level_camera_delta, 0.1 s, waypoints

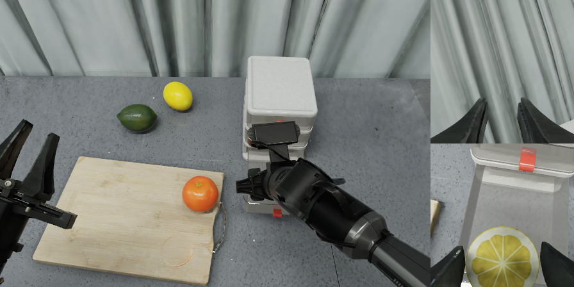R 109 560 360, 1 81 59, 99 -7 9, 57. L -194 304 250, 35 -40 85, 93 28 -25, 23. Camera 653, 0 78 62, 100 0 0

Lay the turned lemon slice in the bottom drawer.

R514506532498519503495 L472502504503481512502
